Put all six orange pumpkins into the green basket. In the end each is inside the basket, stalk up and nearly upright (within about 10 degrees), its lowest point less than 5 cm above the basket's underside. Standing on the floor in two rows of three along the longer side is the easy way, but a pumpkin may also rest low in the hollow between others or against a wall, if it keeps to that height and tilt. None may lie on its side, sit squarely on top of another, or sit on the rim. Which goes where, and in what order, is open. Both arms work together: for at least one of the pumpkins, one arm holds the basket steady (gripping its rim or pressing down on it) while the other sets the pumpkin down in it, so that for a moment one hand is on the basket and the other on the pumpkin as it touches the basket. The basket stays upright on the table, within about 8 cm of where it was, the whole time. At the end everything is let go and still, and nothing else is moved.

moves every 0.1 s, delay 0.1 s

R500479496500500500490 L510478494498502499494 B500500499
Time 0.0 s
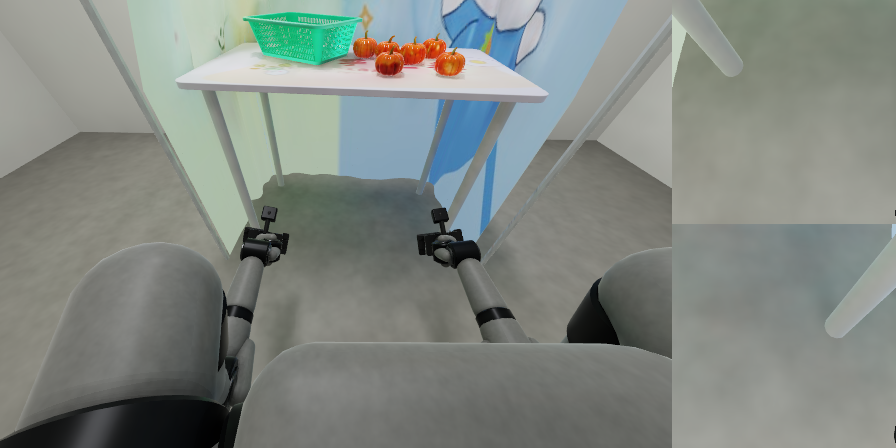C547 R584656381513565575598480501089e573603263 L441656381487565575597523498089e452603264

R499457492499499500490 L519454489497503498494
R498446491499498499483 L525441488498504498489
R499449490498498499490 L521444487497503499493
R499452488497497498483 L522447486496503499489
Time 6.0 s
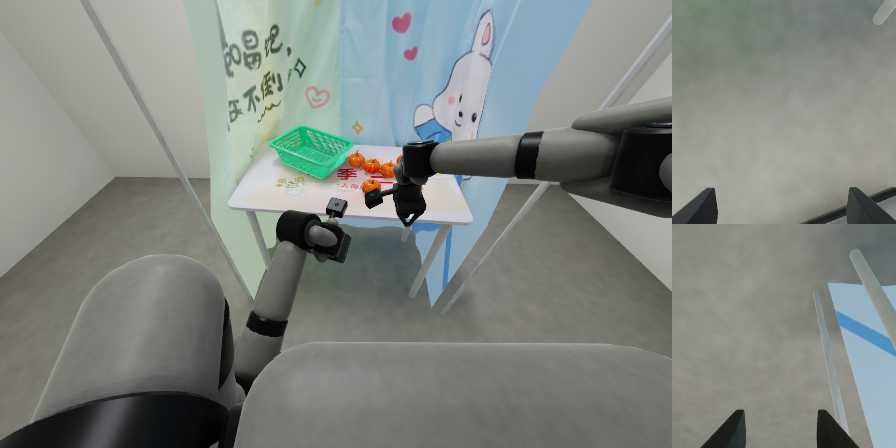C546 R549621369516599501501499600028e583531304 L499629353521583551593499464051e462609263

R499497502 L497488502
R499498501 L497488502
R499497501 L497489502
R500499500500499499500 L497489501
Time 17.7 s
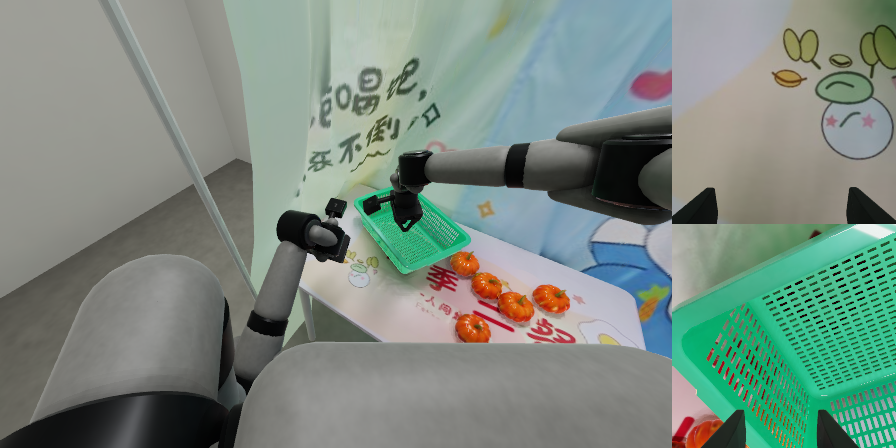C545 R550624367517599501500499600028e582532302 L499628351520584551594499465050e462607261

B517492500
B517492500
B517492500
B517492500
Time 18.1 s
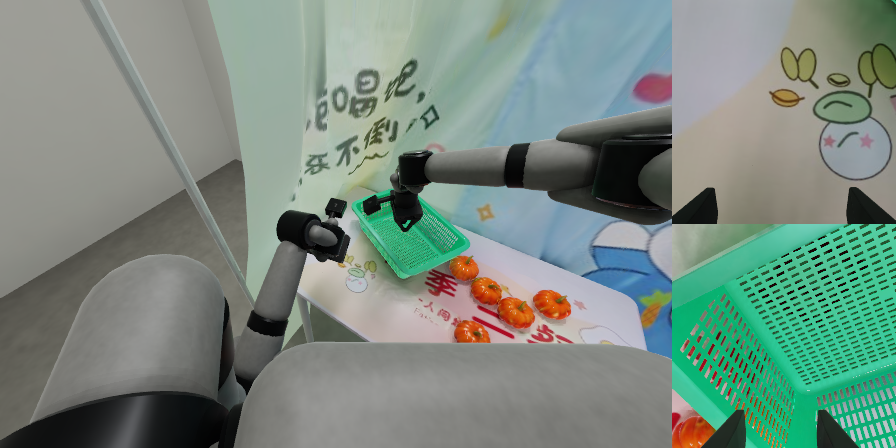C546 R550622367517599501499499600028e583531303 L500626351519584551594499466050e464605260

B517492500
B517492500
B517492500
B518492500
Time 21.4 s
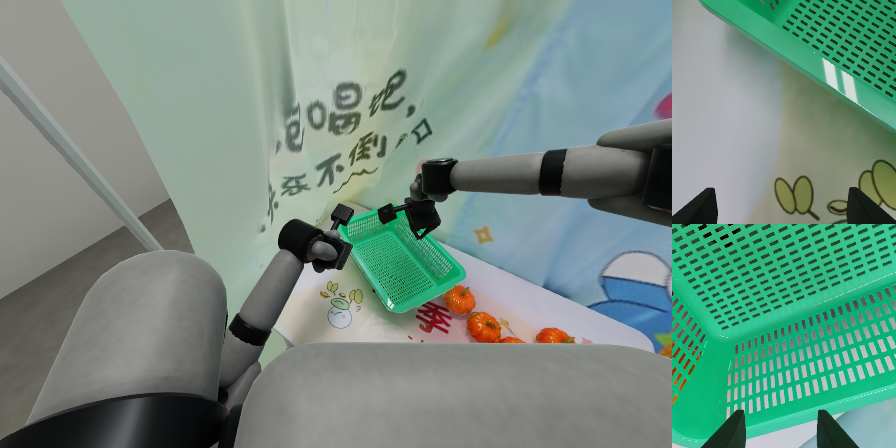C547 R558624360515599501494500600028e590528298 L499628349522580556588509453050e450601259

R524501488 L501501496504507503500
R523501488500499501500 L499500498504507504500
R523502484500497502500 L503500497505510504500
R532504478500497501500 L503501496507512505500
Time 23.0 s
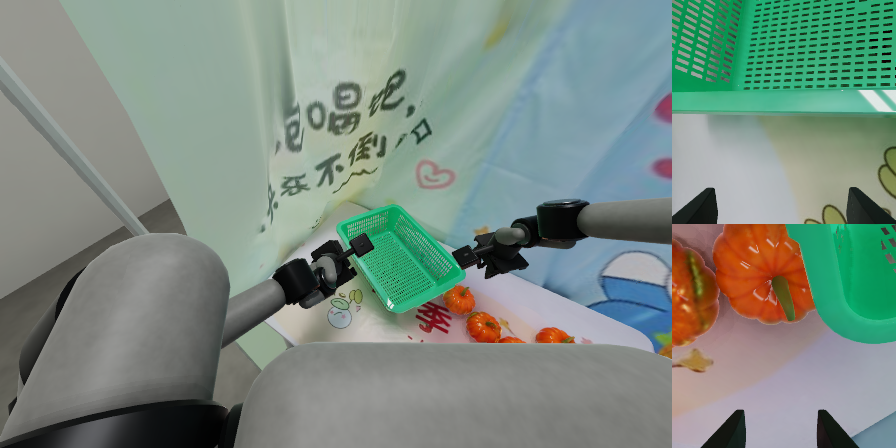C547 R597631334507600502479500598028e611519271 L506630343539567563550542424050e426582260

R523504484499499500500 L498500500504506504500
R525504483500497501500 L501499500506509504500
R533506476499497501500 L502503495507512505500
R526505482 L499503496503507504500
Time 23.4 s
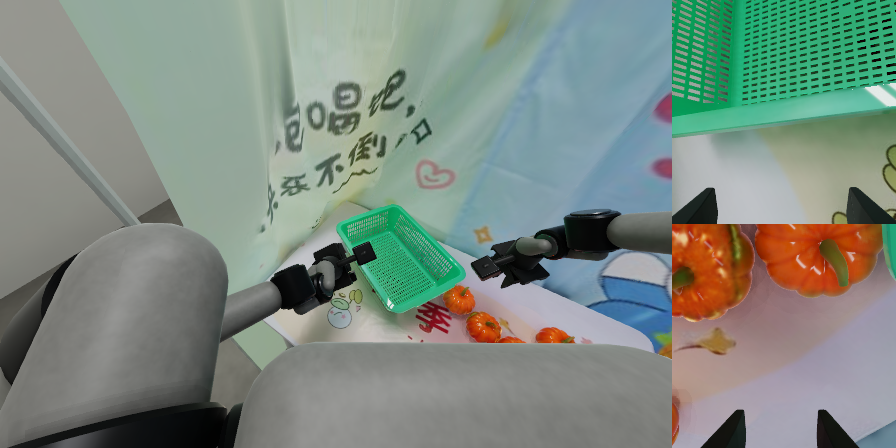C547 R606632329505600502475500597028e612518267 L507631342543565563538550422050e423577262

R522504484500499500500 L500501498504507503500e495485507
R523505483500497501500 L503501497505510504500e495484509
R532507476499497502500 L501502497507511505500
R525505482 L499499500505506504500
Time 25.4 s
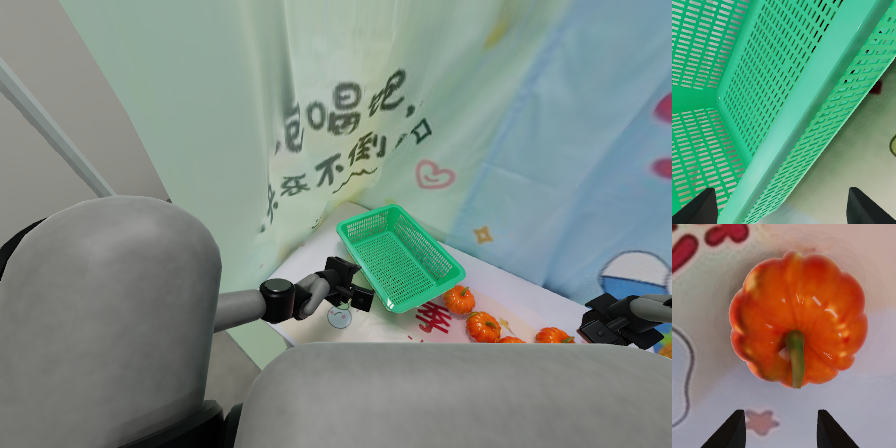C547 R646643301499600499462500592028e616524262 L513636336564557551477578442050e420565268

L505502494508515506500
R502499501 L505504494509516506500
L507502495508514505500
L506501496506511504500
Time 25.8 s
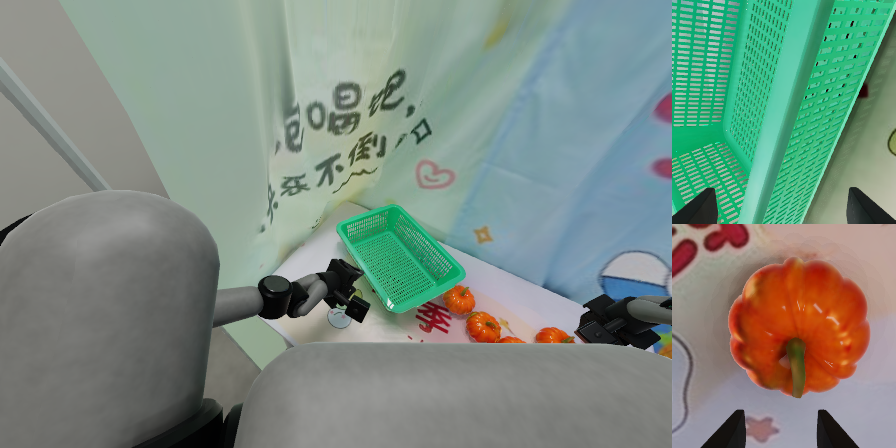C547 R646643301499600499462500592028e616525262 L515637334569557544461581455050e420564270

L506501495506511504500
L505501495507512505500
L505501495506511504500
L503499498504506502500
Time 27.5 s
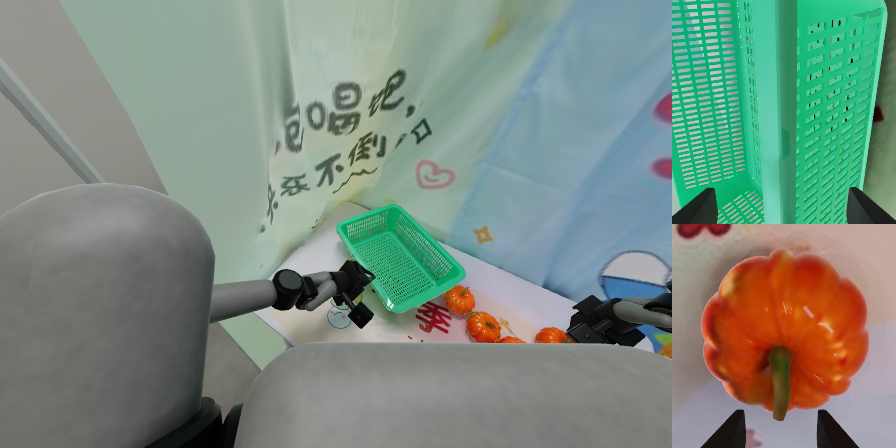C547 R646651304499600500457500590028e616531267 L523642335572558538448582475050e426568275

R499514498 L512508503
R499506499499500500472 L506504502499500500460
R498501499500500500472 L502502500499500500460
R499499499500500500485 L499502499499500500470
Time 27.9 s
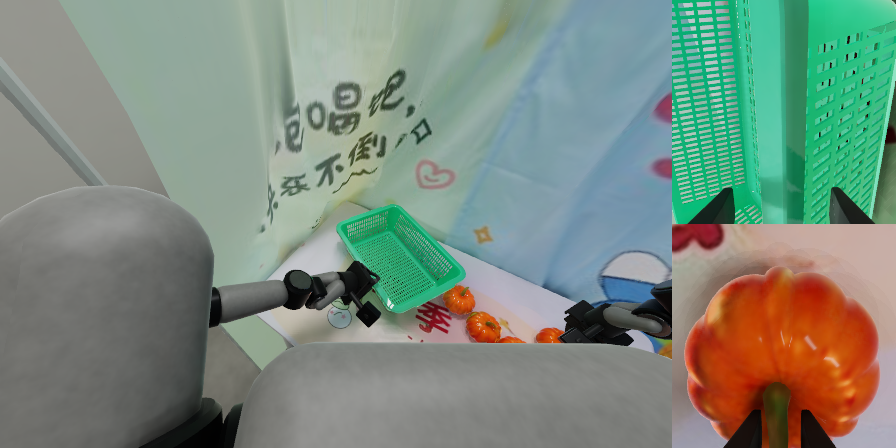C547 R646656303499600500457500590010e615536269 L527644337573557538449582475027e429572277

R499499499500500500495 L499501499499500500490
L499502499499500501493
L499502499499500501493
L499502499499499501493
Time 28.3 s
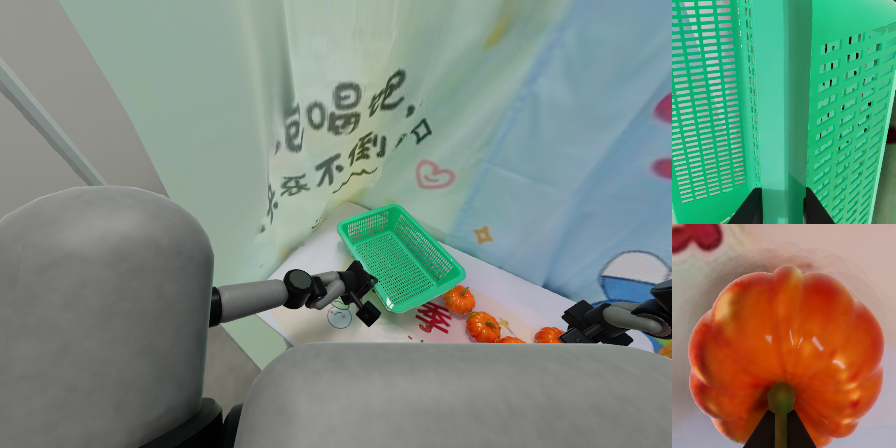C547 R646656303499600500457499590004e615535269 L527644337573557538449582475015e430572277

R498484502 L499502499
R497469502 L499502499
R502469503 L499501499
R501469507500499498496 L498501501
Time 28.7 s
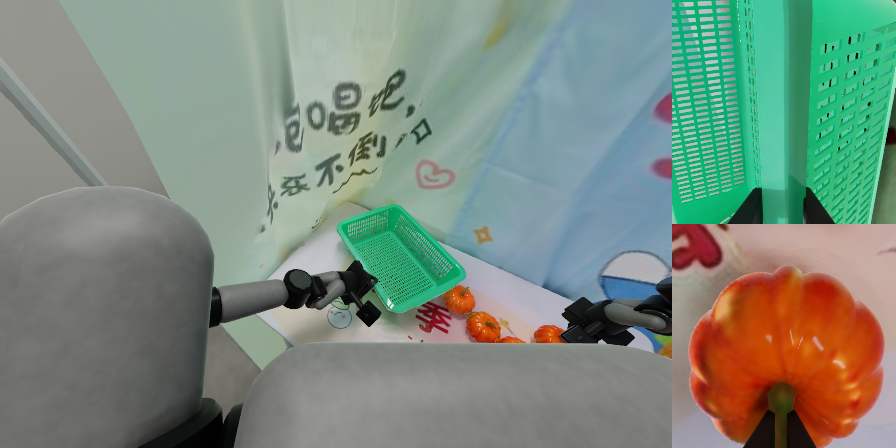C547 R643650304498600500456499590004e616531267 L527644337573557537449582474015e430572277

R491470506499497499496 L497501503
R485465510500496500496 L496501505
R493472510 L496501505
R491477510500497499496 L495501506
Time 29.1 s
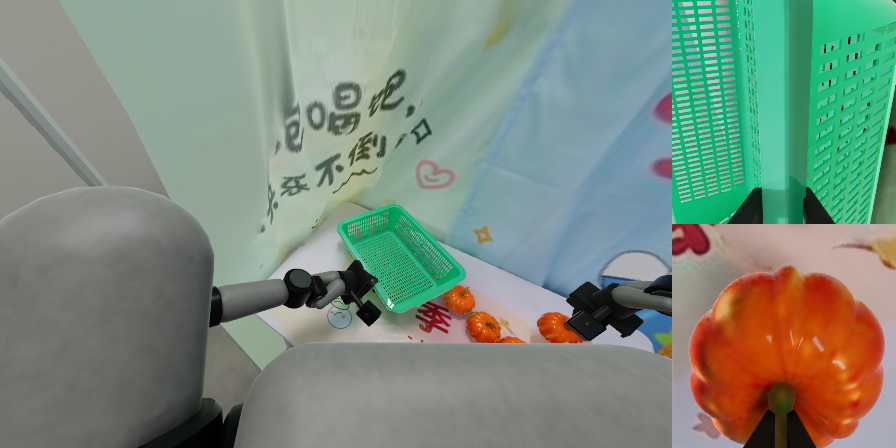C547 R640639308498600501452498588004e616522262 L527644337573557537449582474015e430572277

R481480510498495500496 L495500507
R474477516499493500496 L494500508
R483481514500495500496 L496500507
R483485513500496499496 L497499505
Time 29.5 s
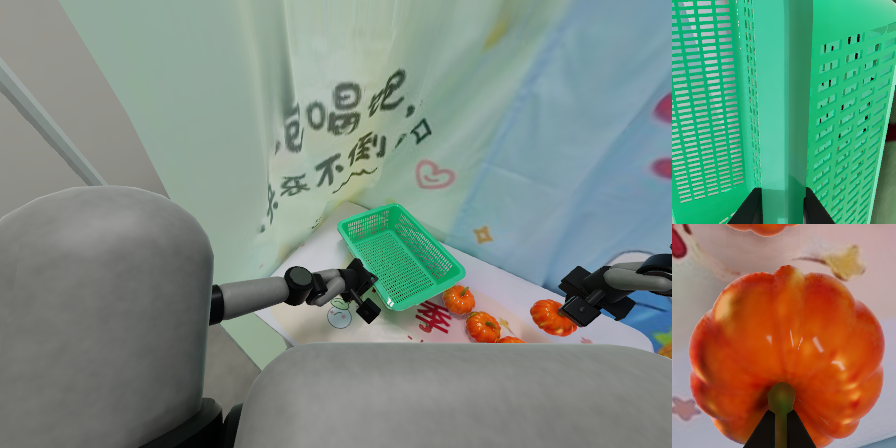C547 R632631313498600501446499584004e615517260 L527644338573557537449582474015e430572278

R479488513499495499496 L497499504
R469487519500493500496 L497499503
R479490517500495500496 L497499503
R479492516500496500496 L497499503
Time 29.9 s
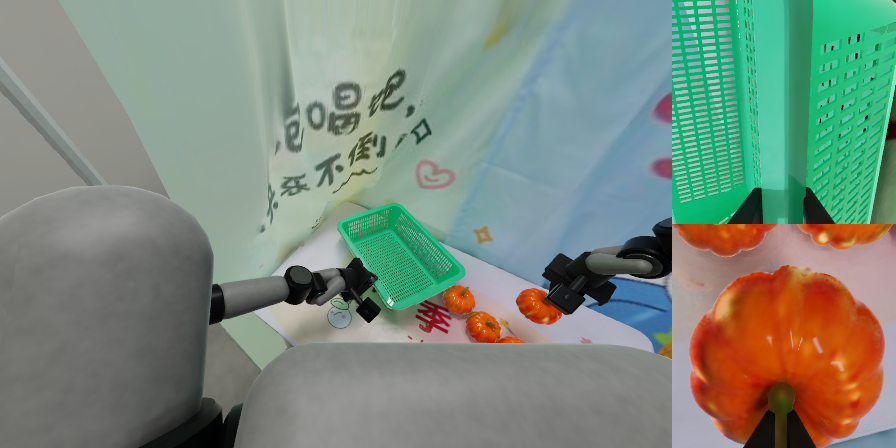C547 R623627317498600500440499580004e614515260 L527644339573557537449582474015e430572278

R476494517499495499496 L497500502
R470492522500494499496 L497500502
R475493519501495500496 L498499501
R478495517500495500496 L498499501
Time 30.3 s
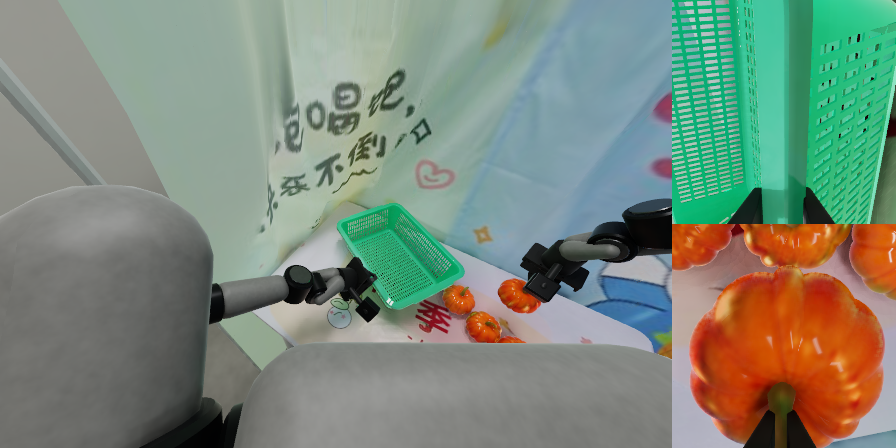C547 R613626324498600499434500575004e613515263 L527644339573557537449582474015e430572278

R477496518500495499496
R469496523500493499496
R475496518500495500496
R476497518500495500496
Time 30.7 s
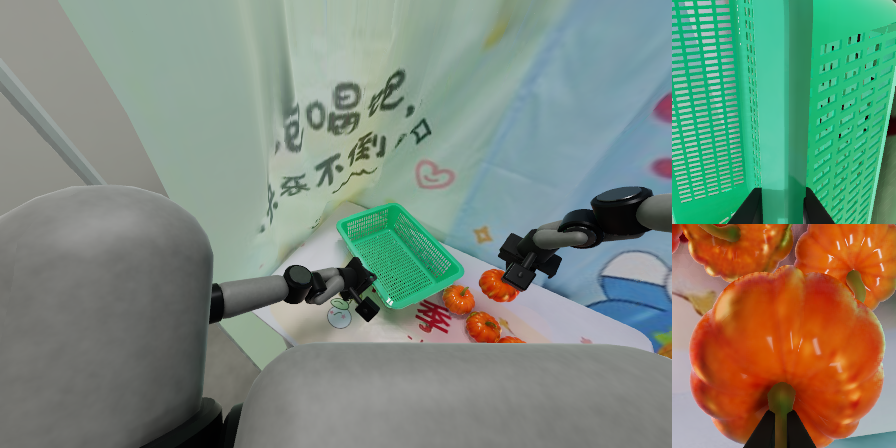C547 R603625330498600499428500570004e612516267 L526644339573557537449582474015e430572278

R476497519500495499496
R470497523500494499496e497509516
R477498517500495500496e498508511
R478502513499495500496
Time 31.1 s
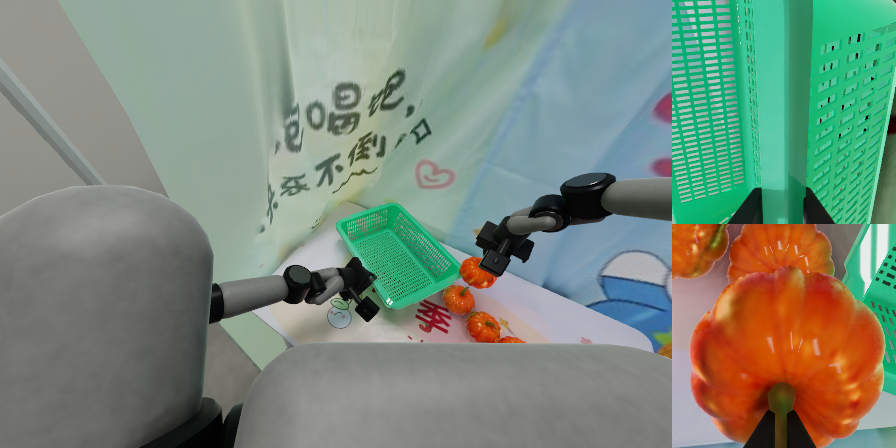C547 R592623339498600501423498564004e610518273 L526644339573557537449582474015e430572278

R476506510498494499496
R469503517499493499496
R477499516500495499496
R480503515499495499496
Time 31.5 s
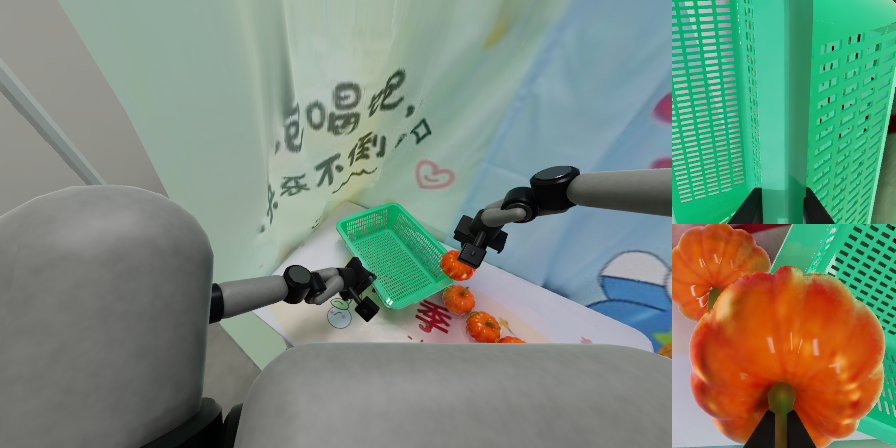C547 R581624344497600500418498558004e608522279 L526644339573557537449582474015e430572278

R479508516499495498496
R471509520499493499496
R475506512499494500496
R485517508499495500496
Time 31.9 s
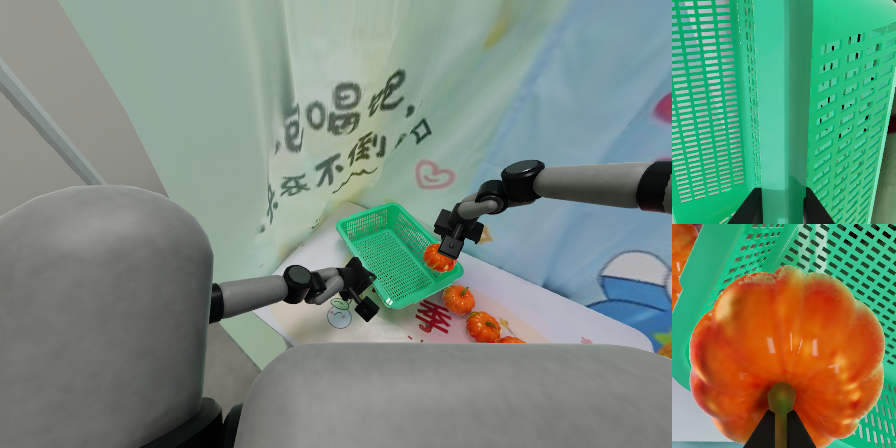C547 R571626351498600500415498552004e604526286 L526644339573557537449582474015e430572278

R493527506499495498496
R491531505499494499496
R485523503499494501496
R491518502499497501496
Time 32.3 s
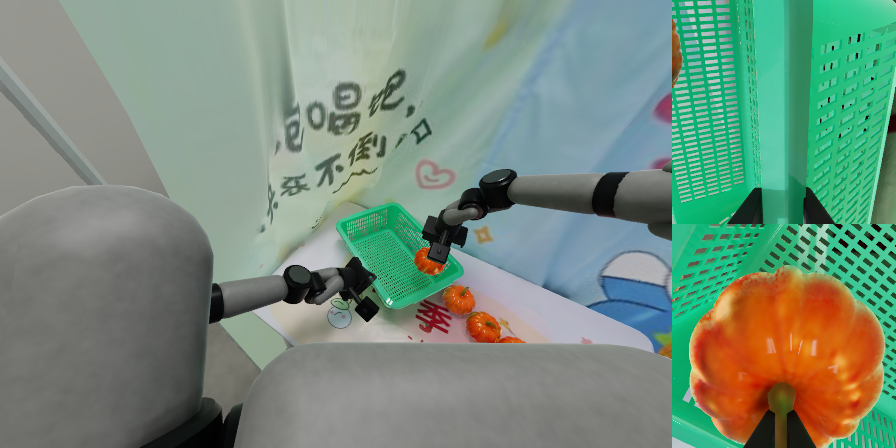C547 R568635354500600499411500546004e600533291 L526644339573557537449582474015e430572278

R499516501
R501515499500499500496
R501512499
R499509500
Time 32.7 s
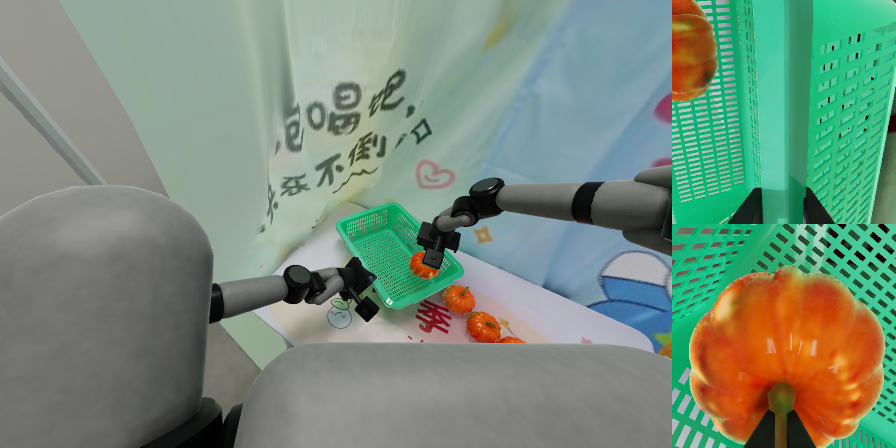C547 R567641354500600499410500544004e598537293 L526644339573557537449582474015e430572278

R500508500
R500508500
R500508500
R500508500500499500496
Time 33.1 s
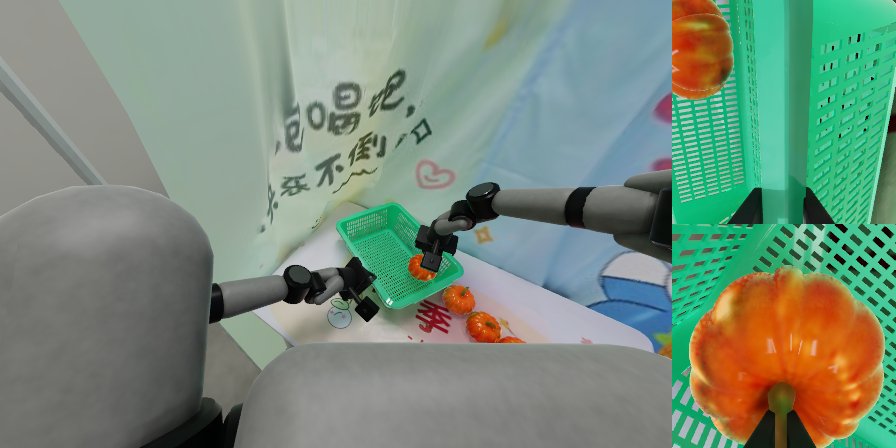C547 R567644354499600500410500544004e597539294 L526644339573557537449582474015e430572278

R500505500
hold
hold
hold
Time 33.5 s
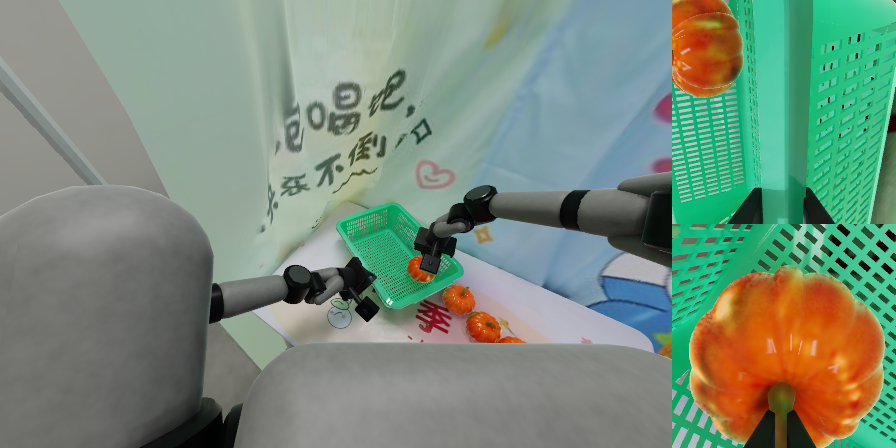C547 R567646354499600500410500543004e596540294 L526644339573557537449582474015e430572278

hold
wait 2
R503510500
R505520501
R504523498
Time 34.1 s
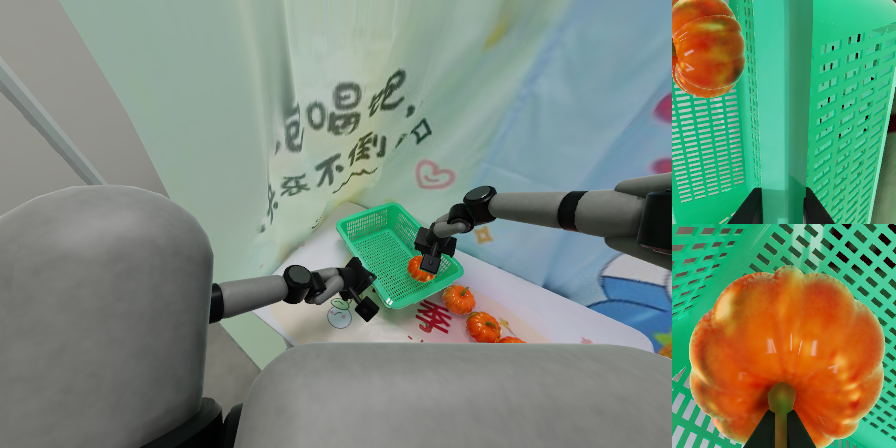C547 R568648355500600500410499543004e596542295 L526644339573557537449582474015e430572278

R500520496
R498512499
R498507501
R499504500
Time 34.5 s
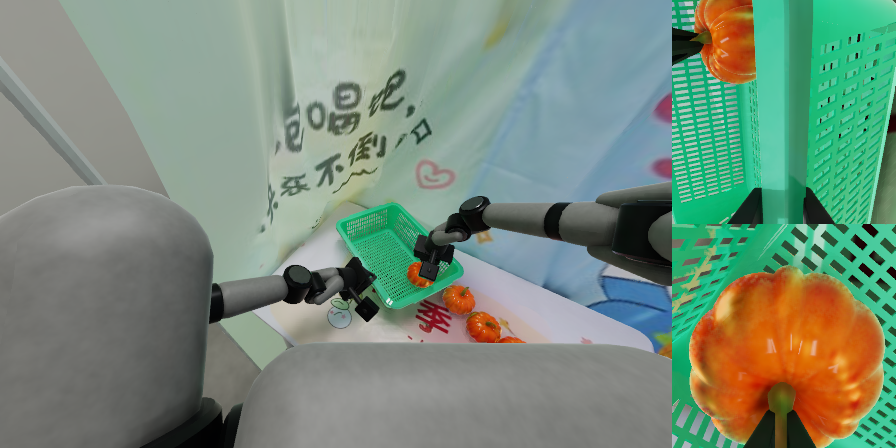C547 R568654355499600500410499543004e594546296 L526644339573557537449582474015e430572278

R499504497
R500504496499500500525
R499503496499500500525
R499503496499500500519
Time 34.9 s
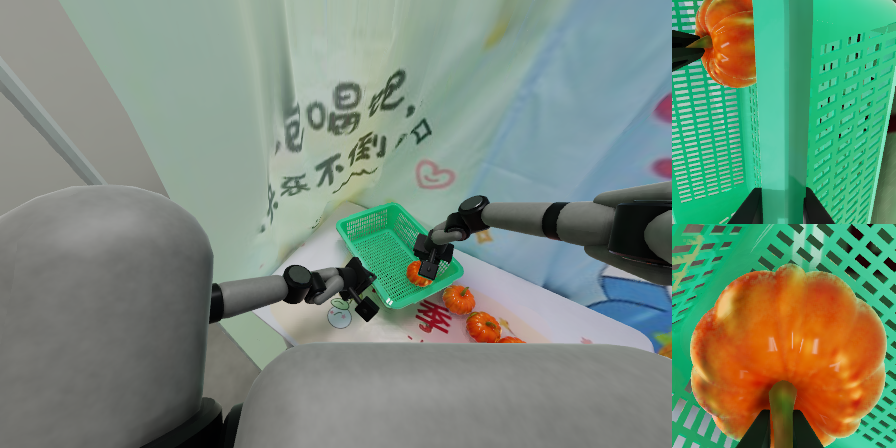C547 R569654356500600501410499543016e593547296 L526644339573557537449582474015e430572278

R498503497
R499502497
R498502497
R499502497
R500487498
R500472498
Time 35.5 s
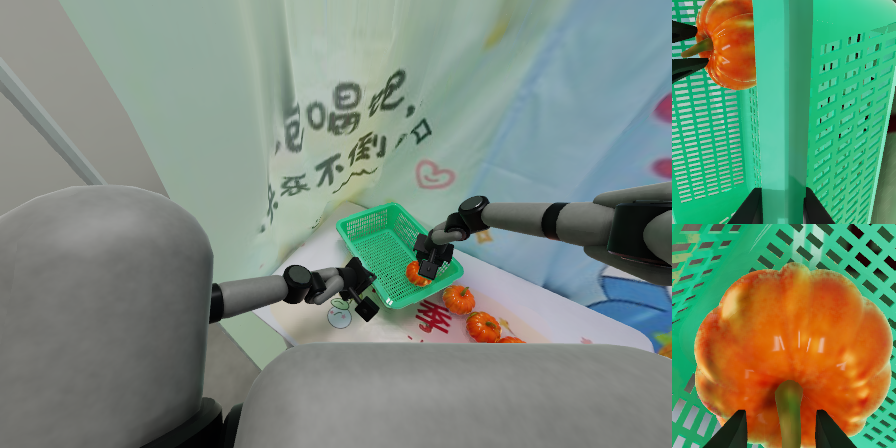C547 R568654356499600500410499543026e594546296 L526644339573557537449582474015e430572278

R508457494502493499500
R521446496506487498500
R529458489506486498500
R531476481506488498500
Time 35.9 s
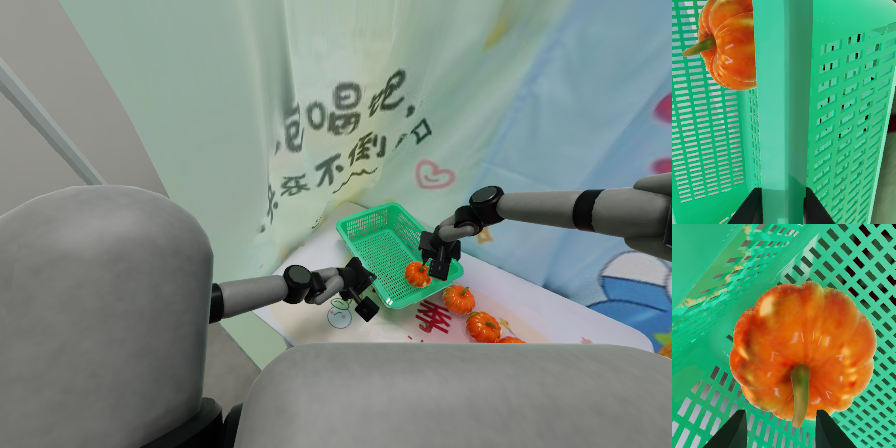C547 R569643350498600501405498531026e599537291 L526644339573557537449582474015e430572278

R529486476504489499500
R528488475504489499500
R529486480506489499500
R527487479506489499500
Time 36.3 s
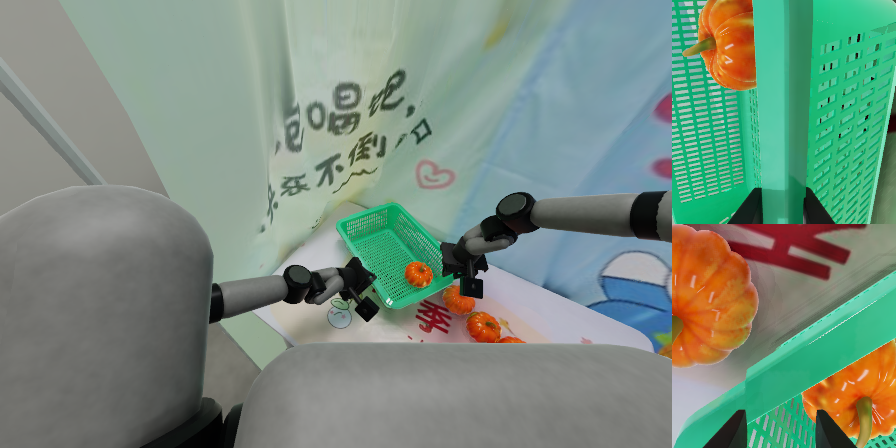C547 R578640338497600504401497514026e606529283 L526644339573557537449582474015e430572278

R528490477505489499500
R527491478505489499500
R527490480505490499500
R527491479505489499500
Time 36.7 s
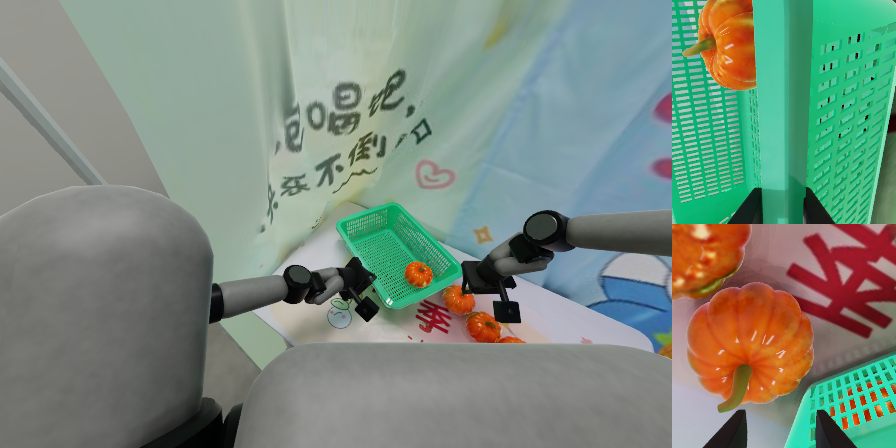C547 R587639325496600507400496496026e611524274 L526644339573557537449582474015e430572278

R527492479506489499500
R525493479505490499500
R517492490504494499500
R514494495504495499500
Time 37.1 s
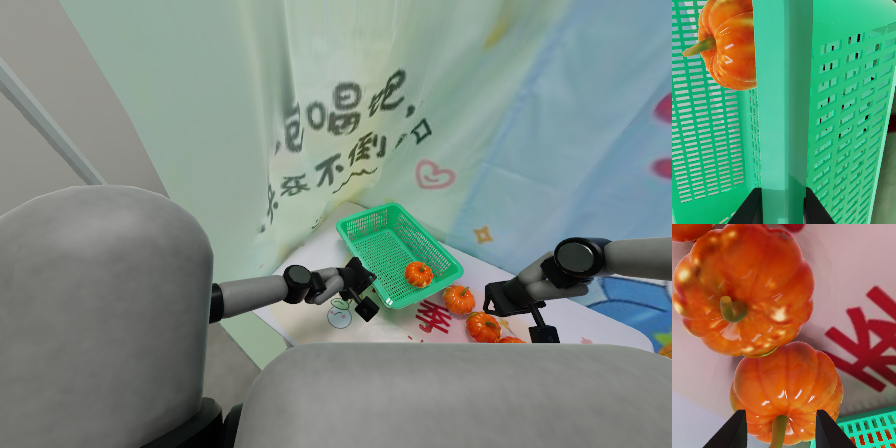C547 R596640314495599510402497482026e613520266 L526644339573557537449582474015e430572278

R511496496505494500500
R512498492504494500500
R513498493503496499500
R510497497503496499500
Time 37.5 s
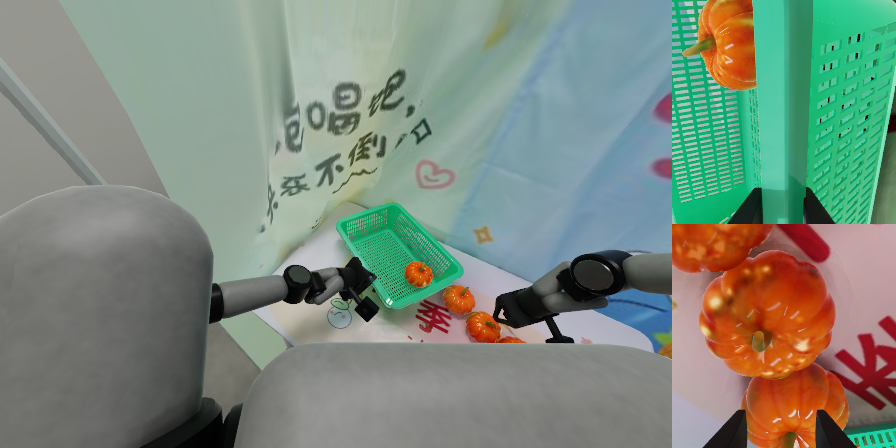C547 R600640310494599513404498474026e614519263 L526644339573557537449582474015e430572278

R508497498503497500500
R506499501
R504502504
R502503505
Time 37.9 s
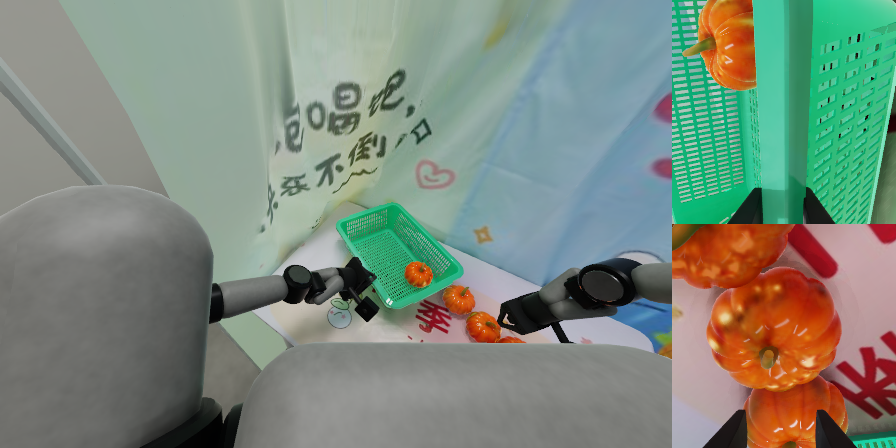C547 R601642308493599514405498470026e614519261 L526644339573557537449582474015e430572278

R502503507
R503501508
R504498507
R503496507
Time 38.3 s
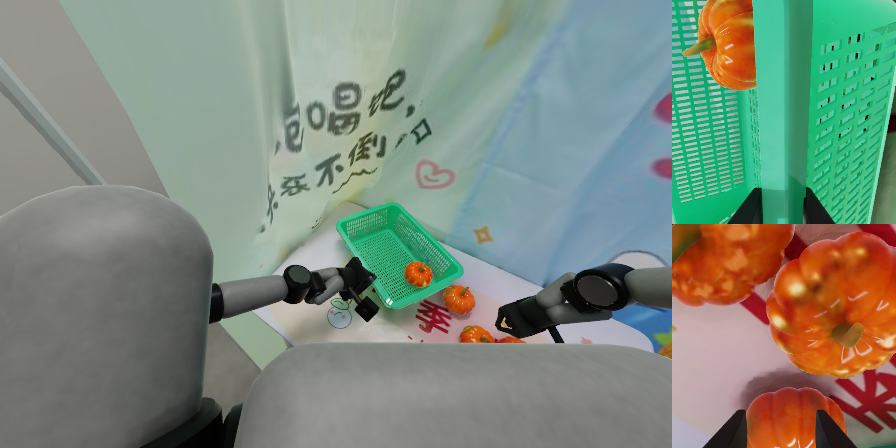C547 R601644307493599513405497470026e614521263 L526644339573557537449582474015e430572278

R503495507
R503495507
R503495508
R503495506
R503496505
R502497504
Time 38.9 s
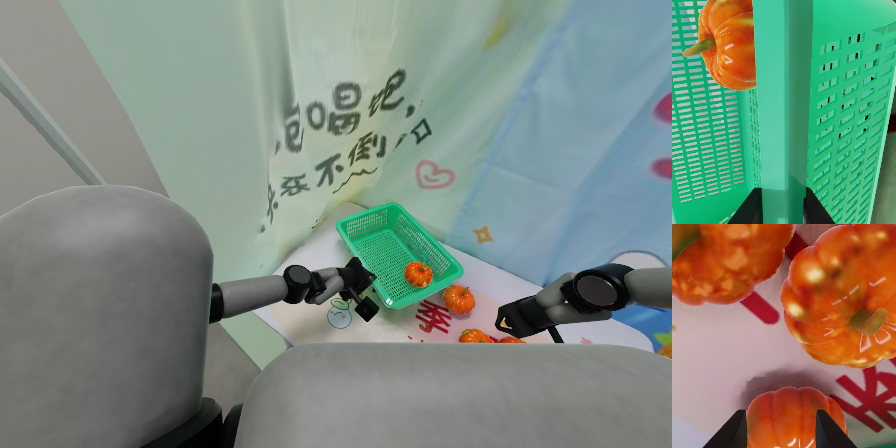C547 R601644307493599514405497470026e614521263 L526644339573557537449582474015e430572278

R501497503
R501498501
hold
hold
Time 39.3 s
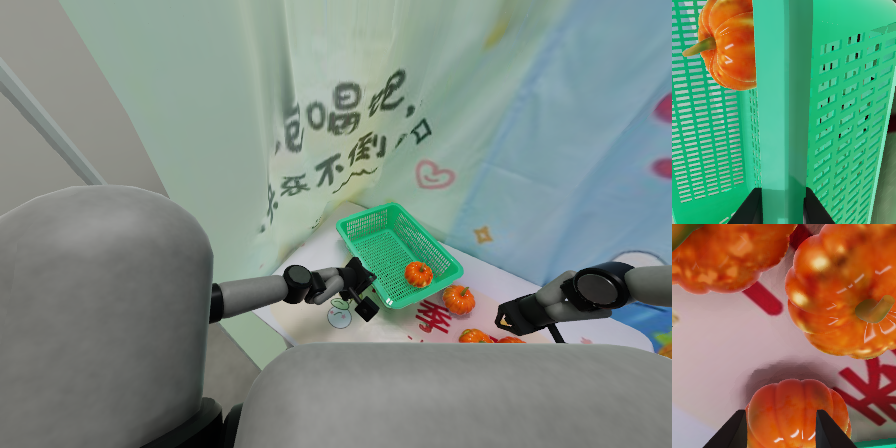C547 R601644309493599515405498470026e614520263 L526644339573557537449582474015e430572278

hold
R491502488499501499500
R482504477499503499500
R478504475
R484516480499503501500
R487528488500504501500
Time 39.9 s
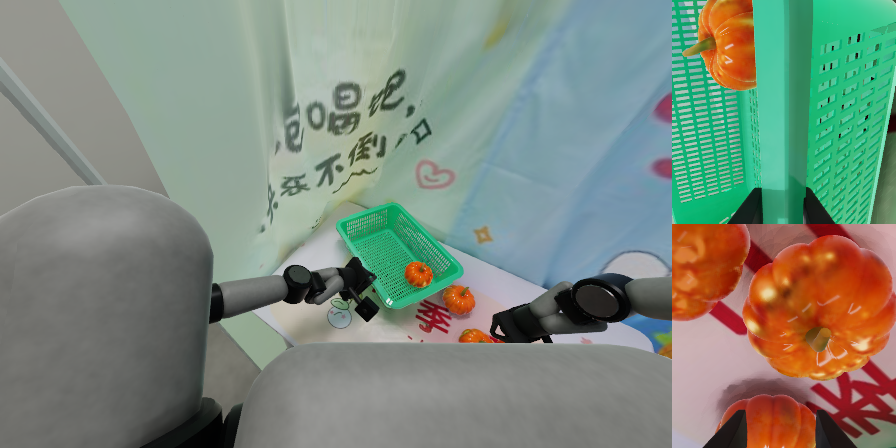C547 R596645303495599516404499472026e615520261 L526644339573557537449582474015e430572278

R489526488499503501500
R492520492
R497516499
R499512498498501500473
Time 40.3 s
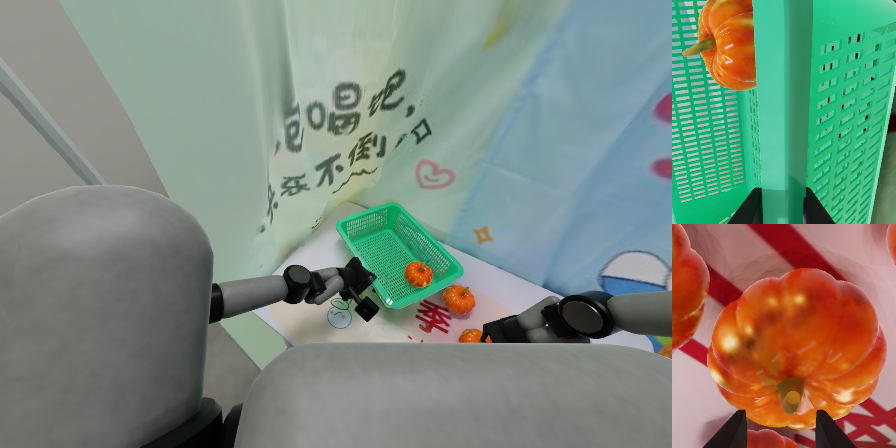C547 R594653301495599516403499475026e615525264 L526644339573557537449582474015e430572278

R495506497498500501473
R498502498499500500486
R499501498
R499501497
